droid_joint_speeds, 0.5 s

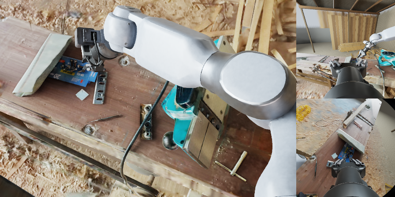R joints -150 -86 91 50 56 -17 -40, 678 107 68, 27 45 -85, 95 2 31, 18. L joints 100 -62 -73 -136 -41 33 21, 420 330 258, 93 -26 -25, -26 -96 0, 90. Camera 121 -26 941, 44 -4 -90, -10 -100 0

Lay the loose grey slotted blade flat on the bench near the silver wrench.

[-0.01, -0.03, 0.06, 0.05, -0.38, 0.14, -0.15, 0.80, 0.00, 0.00, 0.00, 0.00, 0.00, 0.00, 0.00, 0.00]
